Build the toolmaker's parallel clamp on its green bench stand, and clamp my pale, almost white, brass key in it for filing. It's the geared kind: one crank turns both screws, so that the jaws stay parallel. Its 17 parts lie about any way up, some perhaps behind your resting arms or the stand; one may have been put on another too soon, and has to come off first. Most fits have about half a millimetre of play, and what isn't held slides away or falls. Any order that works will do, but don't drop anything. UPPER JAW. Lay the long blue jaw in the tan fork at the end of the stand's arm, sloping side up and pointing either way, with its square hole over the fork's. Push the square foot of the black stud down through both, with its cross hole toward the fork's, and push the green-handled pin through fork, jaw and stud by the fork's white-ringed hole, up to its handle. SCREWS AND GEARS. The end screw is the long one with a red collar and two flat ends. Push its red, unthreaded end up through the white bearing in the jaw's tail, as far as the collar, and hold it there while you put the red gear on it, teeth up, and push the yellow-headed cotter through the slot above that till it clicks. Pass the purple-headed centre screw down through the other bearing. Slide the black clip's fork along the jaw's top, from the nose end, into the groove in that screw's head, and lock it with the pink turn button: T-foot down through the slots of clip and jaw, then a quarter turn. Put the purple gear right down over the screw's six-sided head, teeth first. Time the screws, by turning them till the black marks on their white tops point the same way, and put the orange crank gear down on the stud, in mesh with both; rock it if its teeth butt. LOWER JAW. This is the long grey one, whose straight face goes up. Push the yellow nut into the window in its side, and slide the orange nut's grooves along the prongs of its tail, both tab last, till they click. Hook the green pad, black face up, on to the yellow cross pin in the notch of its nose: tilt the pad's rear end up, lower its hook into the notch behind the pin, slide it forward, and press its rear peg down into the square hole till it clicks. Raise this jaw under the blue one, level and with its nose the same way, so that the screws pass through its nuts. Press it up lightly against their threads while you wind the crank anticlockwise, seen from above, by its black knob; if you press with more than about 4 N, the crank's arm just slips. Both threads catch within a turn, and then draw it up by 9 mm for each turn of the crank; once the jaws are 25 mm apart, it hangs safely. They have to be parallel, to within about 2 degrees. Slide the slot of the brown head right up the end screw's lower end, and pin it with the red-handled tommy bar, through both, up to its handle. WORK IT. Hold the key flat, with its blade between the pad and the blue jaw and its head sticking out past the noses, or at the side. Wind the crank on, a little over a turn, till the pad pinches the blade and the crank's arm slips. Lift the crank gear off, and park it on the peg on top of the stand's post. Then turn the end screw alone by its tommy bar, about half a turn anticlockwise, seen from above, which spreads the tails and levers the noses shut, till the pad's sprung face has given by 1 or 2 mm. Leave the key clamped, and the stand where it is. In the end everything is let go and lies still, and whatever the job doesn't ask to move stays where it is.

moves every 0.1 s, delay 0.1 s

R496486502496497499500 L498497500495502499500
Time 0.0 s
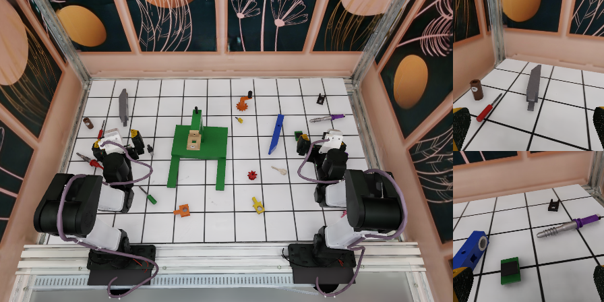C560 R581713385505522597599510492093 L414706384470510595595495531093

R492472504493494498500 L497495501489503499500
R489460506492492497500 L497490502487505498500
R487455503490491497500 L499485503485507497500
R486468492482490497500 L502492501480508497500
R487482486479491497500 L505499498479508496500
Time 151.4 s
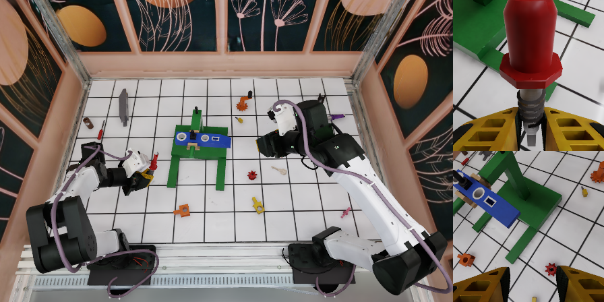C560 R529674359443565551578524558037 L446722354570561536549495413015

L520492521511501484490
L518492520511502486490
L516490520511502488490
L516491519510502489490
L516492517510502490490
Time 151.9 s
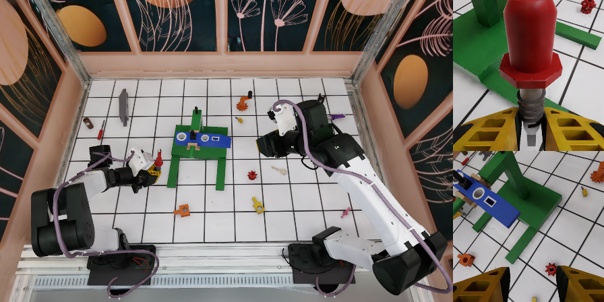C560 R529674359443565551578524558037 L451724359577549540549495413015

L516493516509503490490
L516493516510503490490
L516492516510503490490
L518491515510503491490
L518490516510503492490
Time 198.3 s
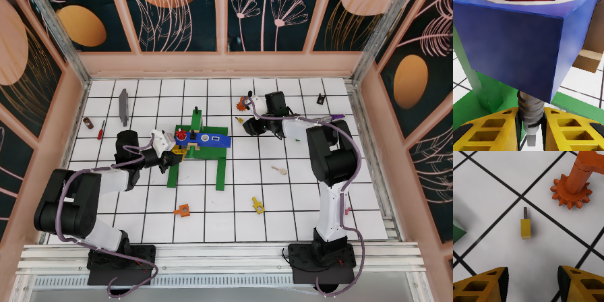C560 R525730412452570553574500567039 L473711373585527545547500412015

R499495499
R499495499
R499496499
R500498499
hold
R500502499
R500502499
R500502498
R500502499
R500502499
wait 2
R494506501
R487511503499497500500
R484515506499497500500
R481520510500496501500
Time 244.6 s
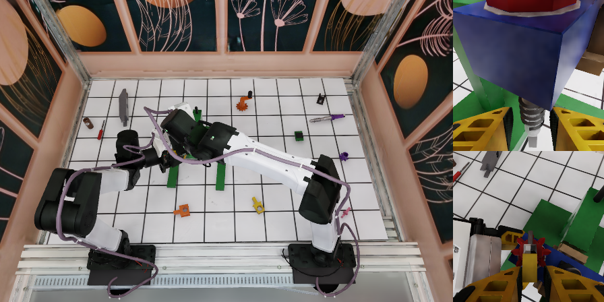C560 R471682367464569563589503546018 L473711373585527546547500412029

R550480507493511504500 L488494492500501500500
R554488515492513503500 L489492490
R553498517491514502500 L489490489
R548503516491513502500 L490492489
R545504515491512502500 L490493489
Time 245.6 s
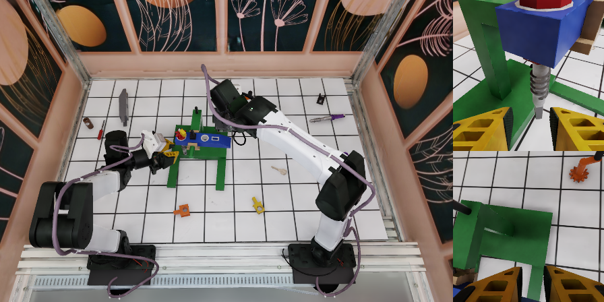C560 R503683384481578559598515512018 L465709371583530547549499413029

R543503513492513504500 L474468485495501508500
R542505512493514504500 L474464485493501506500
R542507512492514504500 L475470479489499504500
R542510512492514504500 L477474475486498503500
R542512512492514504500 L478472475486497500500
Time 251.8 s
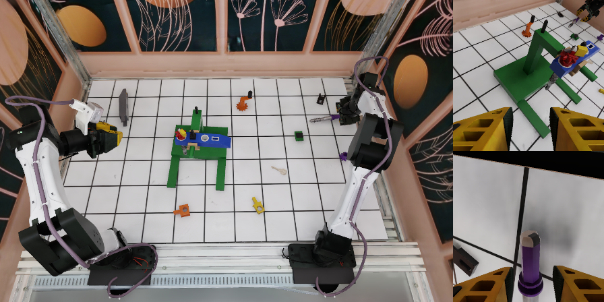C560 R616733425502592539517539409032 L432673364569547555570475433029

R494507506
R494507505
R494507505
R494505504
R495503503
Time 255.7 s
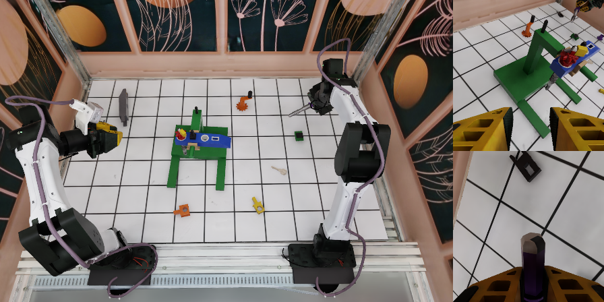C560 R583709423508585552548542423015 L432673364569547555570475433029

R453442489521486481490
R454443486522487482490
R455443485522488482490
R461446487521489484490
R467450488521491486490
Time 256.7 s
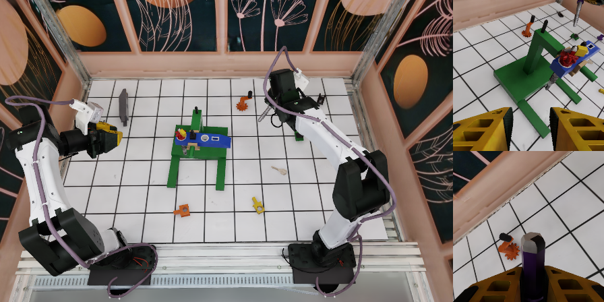C560 R544686410508560580583540461015 L432673364569547555570475433029

R473454482520493491490
R474455481520493491490
R477457482519494492490
R480458483519496493490
R482460484518496494490
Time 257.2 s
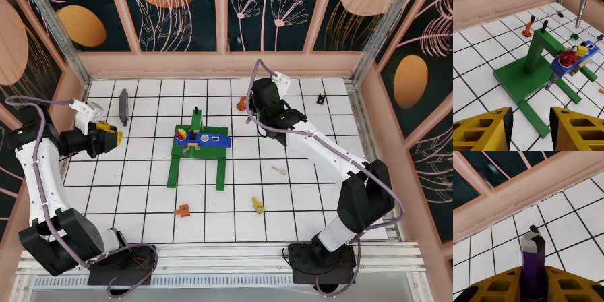C560 R530677403502547588591535479015 L432673364569547555570475433029

R482461483517496495490
R482461482517496495490
R482461480517496496490
R487464482516497497490
R492466485514499498490
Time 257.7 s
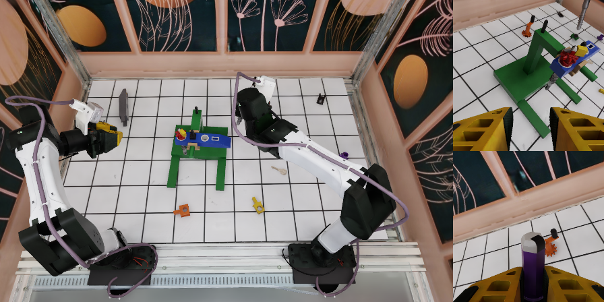C560 R519671396497536593595529492015 L432673364569547555570475433029

R495468488513500499490
R495469488513500499490
R495471486512499499490
R495472485512499499490
R495471485512499500490
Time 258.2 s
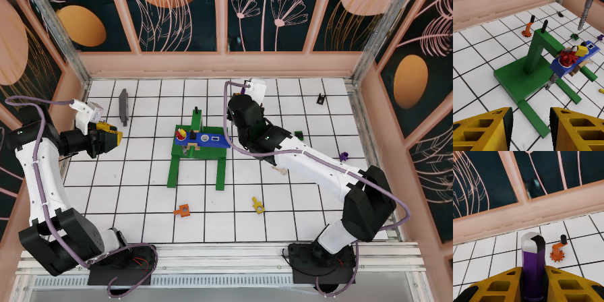C560 R513668393494528596597525499015 L432673364569547555570475433029

R495470485512499500490
R495471485511499500490
R495471485511499500490
R496472484511499501490
R496472484511499501490
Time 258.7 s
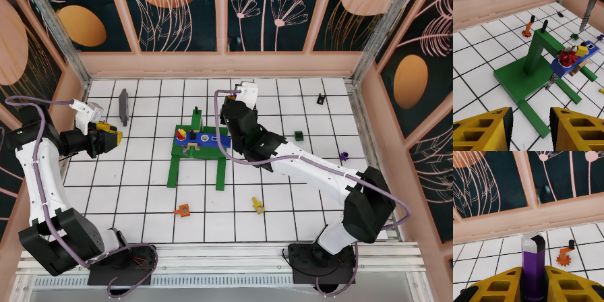C560 R508666389491522597598521505015 L432673364569547555570475433029

R496473484511499501490
R496472484511499501490
R496473484510499500490
R496474483510499500490
R496475483510499500490
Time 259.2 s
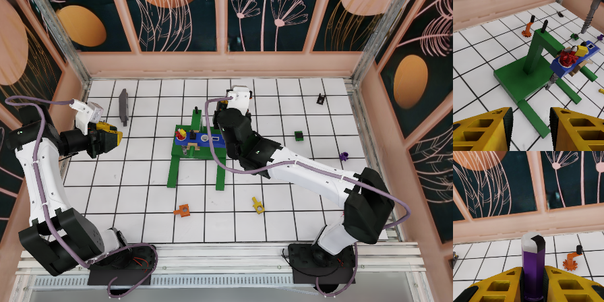C560 R502663385487517598598517510015 L432673364569547555570475433029

R496476484510499501490
R496476484510499501490
R496476484510500501490
R496478484510500500490
R495480484509499500490
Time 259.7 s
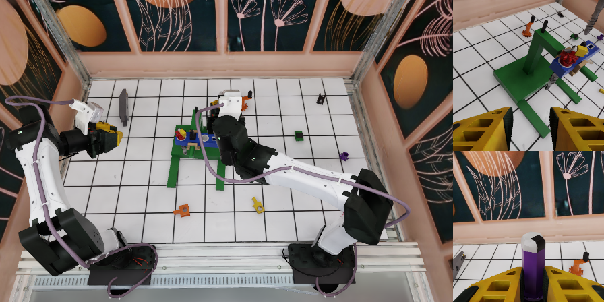C560 R497660380483510598598513515015 L432673364569547555570475433029

R495483484509499499490
R495484484508499499490
R494486484508499499490
R494487485508500499490
R493489485508500498490
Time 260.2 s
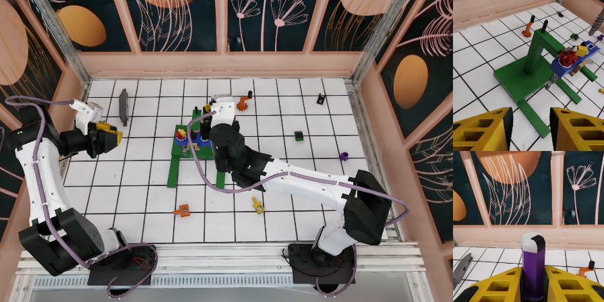C560 R493657375480504598598509520015 L432673364569547555570475433029

R492491486507499498490
R494495489506500498490
R497498493505500498490
R500500495504501499490
R500501495503501499490
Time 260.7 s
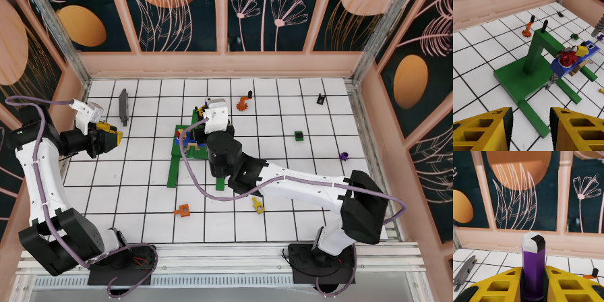C560 R489656372478499598597505522015 L432673364569547555570475433029

R499501495503500500490
R498502494503500500490
R498503494503500500490
R498503494503500500490
R498502495503500500490
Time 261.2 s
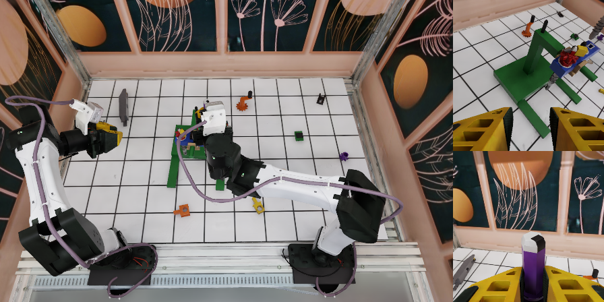C560 R488657371478498597597503522015 L432673364569547555570475433029

R499501495503500500490
R499500495503500500490
R499501494503500500490
R499501494503500500490
R499502494
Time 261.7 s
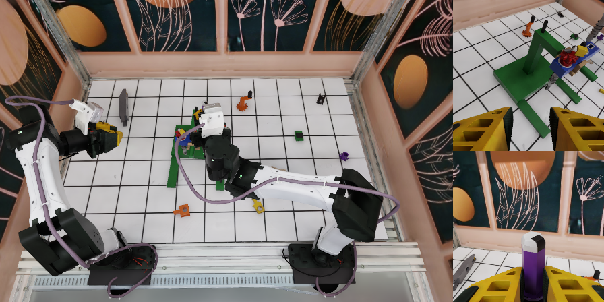C560 R487659371477497597597502523015 L432673364569547555570475433029

R499502494
R499501494
R499501494503500500490
R499502495503500500490
R500502495
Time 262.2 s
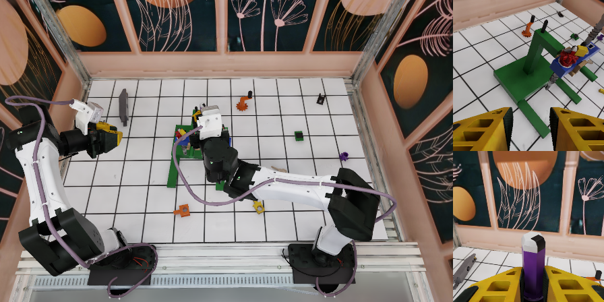C560 R486660370477496597597501523015 L432673364569547555570475433029

R501500495
R501498495
R501498495
R501498495
R501498495
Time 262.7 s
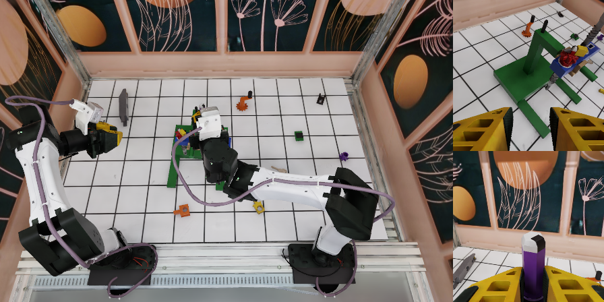C560 R486661370477496597597500523015 L432673364569547555570475433029

R502498496
R502498498
R502498499
R502497499
R501498499
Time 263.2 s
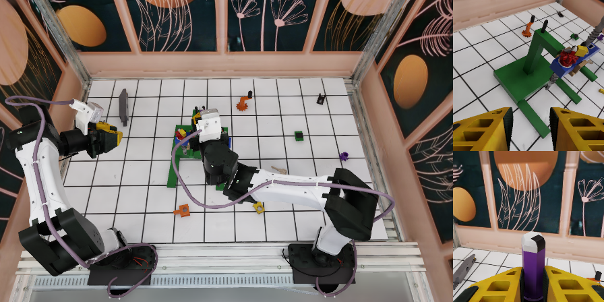C560 R486661369477494597597500523015 L432673364569547555570475433029

R501498499
R501498499
R501498500
R501498500
R501498500
R501498500
R501498500
R501498500
R501498500
R501498500
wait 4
R499502500
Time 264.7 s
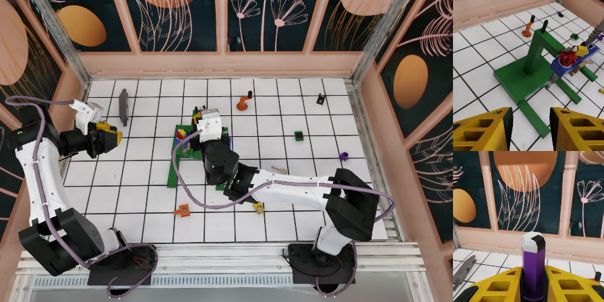C560 R486660369477494597597500523015 L432673364569547555570475433029

R497503500500499499490
R498503500
R498503500
R498503500
R498502500
R498502500
R498502500
R498502500
R498502500
R498502500
R498502500
R498502500
R498502500
R498501500
R499502500
hold
R499502500
R499501500
R499502500
R499501500
R499502500
R499501500
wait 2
R499501500
R499501500
R499504500
R500507499
R500506499499500499490
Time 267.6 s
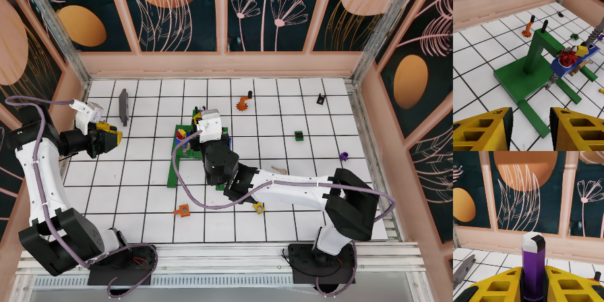C560 R486661369477494597597500523015 L432673364569547555570475433029

R500506499
R501506499499500499490
R501506499
R501504499
hold
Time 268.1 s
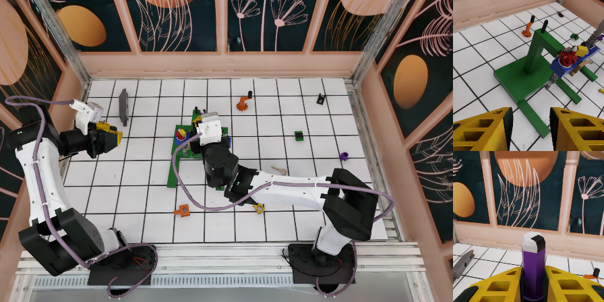C560 R486664369476495597597498523015 L432673364569547555570475433029

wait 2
R502502501
R503503503
R503504503499500499490
R504503503
R504506503
R504508503
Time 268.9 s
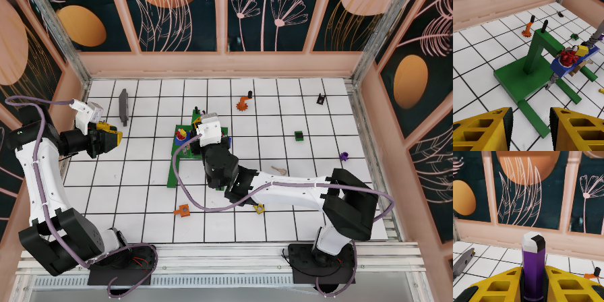C560 R486665369475496597597497525015 L432673364569547555570475433029

R505509504
R505511504
R505513504
R505513504499503500490
R505512505499503500490
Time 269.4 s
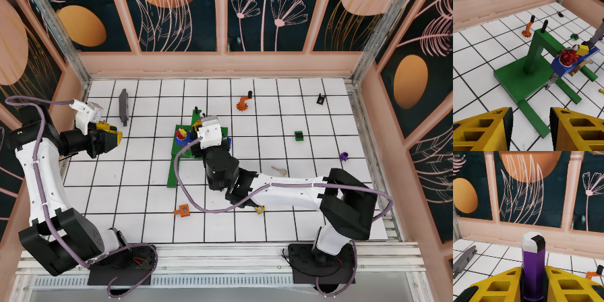C560 R486667368474496596597498526015 L432673364569547555570475433029

R505513505499503499490
R505515505498503499490
R505518505498503498490
R505520504498503497490
R505518504498503498490
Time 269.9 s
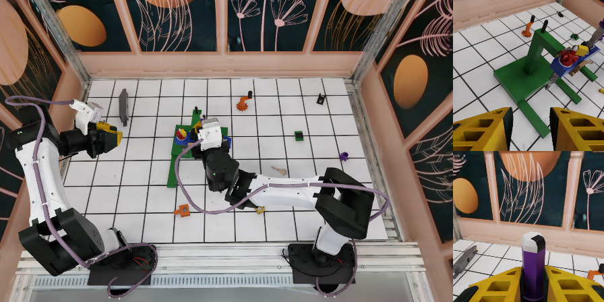C560 R486670368474495596597498526015 L432673364569547555570475433029

R500500500500500500490
R500500500
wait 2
R502500501499502500490
R503501502499503499490
R503504502499503499490
R502507501499503499490
R502509501499503499490
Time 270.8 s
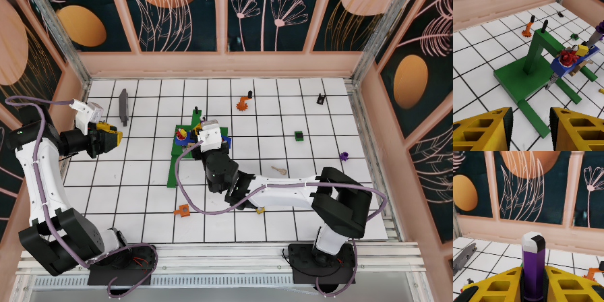C560 R486672368474496596597498526015 L432673364569547555570475433029

R503511501
R504512501
R504510501
R504511501
R504512501
